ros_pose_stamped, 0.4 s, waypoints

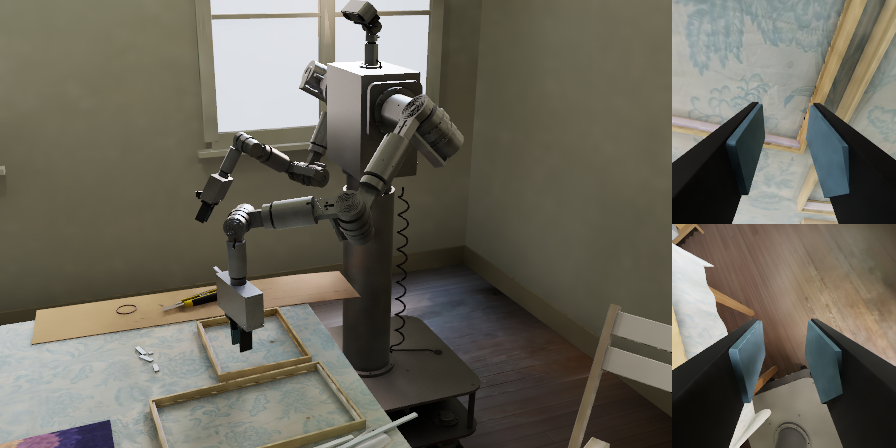R 479 -288 122, 50 0 -87, -40 -89 -23, 31. L 514 460 71, 0 0 -100, -24 97 0, 31. Base. Camera 777 1835 864, -32 -88 -34, -94 34 0
right_pose: {position: {x: 0.4788, y: -0.2875, z: 0.1224}, orientation: {x: -0.939, y: 0.229, z: -0.249, w: 0.063}}
right_gripper: {position: 0.0312}
left_pose: {position: {x: 0.5142, y: 0.4596, z: 0.0708}, orientation: {x: 0.120, y: -0.993, z: -0.001, w: 0.001}}
left_gripper: {position: 0.0312}
base: {forward: 0.0000, left: 0.0000, turn_left: 0.000}

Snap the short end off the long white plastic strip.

right_pose: {position: {x: 0.4435, y: -0.2111, z: 0.1144}, orientation: {x: -0.909, y: 0.381, z: -0.133, w: 0.104}}
right_gripper: {position: 0.0298}
left_pose: {position: {x: 0.4888, y: 0.3658, z: 0.0770}, orientation: {x: 0.328, y: -0.945, z: -0.003, w: 0.002}}
left_gripper: {position: 0.0303}
base: {forward: 0.0000, left: 0.0001, turn_left: 0.000}
